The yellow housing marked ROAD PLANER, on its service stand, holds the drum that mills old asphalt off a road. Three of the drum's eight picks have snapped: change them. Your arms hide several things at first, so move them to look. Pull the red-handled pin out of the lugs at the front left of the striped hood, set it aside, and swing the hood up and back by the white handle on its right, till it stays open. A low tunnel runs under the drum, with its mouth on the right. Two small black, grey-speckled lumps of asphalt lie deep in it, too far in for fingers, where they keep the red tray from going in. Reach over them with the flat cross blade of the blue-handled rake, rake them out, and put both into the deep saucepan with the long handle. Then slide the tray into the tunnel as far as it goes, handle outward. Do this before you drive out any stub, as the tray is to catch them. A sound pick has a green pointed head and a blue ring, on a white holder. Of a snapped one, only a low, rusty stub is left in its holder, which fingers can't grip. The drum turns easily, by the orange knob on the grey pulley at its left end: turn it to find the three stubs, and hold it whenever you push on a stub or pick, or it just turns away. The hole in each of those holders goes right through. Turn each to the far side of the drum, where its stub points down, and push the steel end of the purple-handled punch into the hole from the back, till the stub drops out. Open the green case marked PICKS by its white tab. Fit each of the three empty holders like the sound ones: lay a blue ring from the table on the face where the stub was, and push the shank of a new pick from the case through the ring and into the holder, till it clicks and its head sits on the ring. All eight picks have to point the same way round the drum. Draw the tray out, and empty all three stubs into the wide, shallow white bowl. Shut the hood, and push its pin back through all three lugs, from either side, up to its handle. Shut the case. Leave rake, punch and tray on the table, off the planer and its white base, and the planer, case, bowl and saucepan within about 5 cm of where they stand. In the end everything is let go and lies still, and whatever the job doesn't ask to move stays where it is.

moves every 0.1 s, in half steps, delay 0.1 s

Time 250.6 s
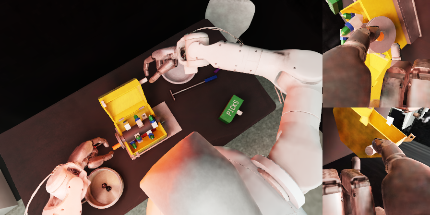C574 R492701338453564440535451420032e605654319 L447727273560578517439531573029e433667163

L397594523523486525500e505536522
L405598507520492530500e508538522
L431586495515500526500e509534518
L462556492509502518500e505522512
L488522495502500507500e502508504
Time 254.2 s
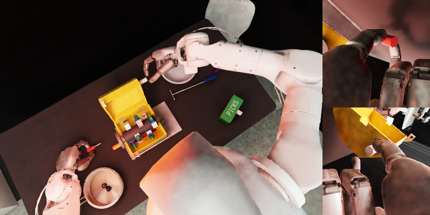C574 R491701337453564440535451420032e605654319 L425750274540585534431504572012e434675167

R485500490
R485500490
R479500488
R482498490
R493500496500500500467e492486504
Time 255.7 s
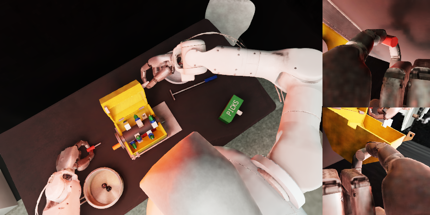C574 R489699329453564439535450420014e606652319 L425750274540585534431504572012e434675167

R515494479e517478496
R514494480
R514496480
R514498480
R514498480
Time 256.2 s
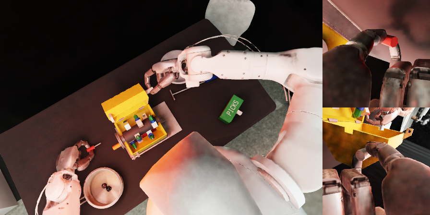C574 R493698322454564439535450421014e610649318 L425750274540585534431504572012e434675167

R514500480
R514502480
R514502480e512484495
R514504480e512482495
R514504480
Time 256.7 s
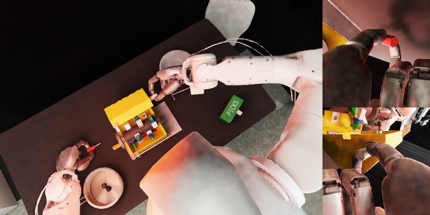C574 R497699316453564439535450421014e614647316 L425750274540585534431504572012e434675167

R513506482
R513506482
R514508480
R514510480
R513510482
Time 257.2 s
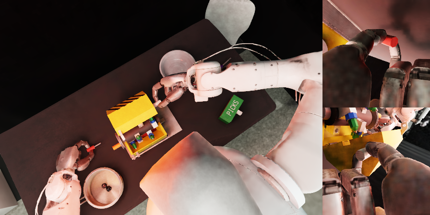C574 R500701310453564439535450420014e617647315 L425750274540585534431504572012e434675167

R513512482
R513514482
R513514482e505490497
R513516482e504490498
R511516483
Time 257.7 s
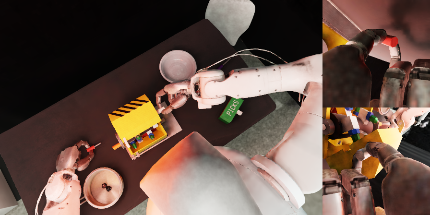C574 R503705305453564439535451420014e619646313 L425750274540585534431504572012e434675167

R511518483
R511520483
R511522483
R511522483
R510522485
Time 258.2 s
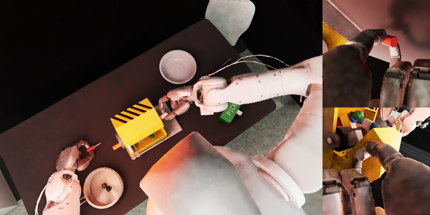C574 R506710301453564440535451420014e620647313 L425750274540585534431504572012e434675167

R509524486
R509524486
R509524489
R508526491
R508526491
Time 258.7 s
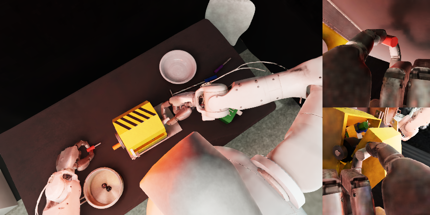C574 R508716297453564439535451421014e620648313 L425750274540585534431504572012e434675167

R505516494
R504516495
R504522495e491496505
R504518495e491494505
R503510500
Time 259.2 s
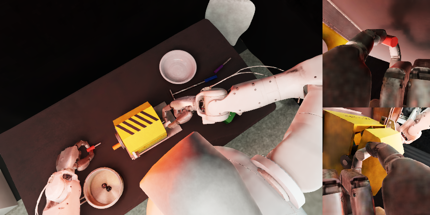C574 R509720296453564439535450421014e619649313 L425750274540585534431504572012e434675167

R503510500
R501510498
R501508498
R502506501500500500522
R502502501500500500522
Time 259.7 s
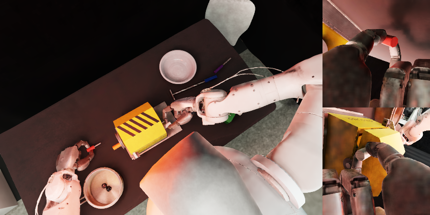C574 R509722296453564439535450421015e618649314 L425750274540585534431504572012e434675167

R502502501501500498517
hold
hold
hold
hold
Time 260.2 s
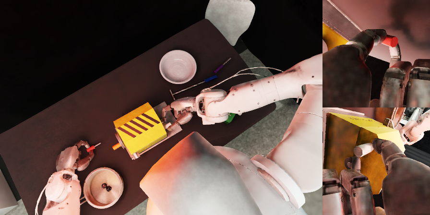C574 R509722296453565440535451420032e619649313 L425750274540585534431504572012e434675167

R504498501
R509498505
R510498506
R510498506
R509498505
R507498504
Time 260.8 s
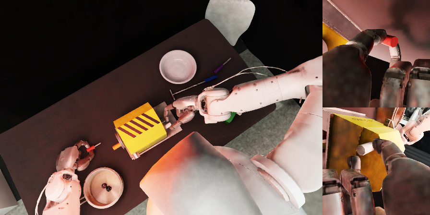C574 R512722297453565440535451420032e621648312 L425750274540585534431504572012e434675167

R507498504
R506498505
R505498504
R505498504
R506498502
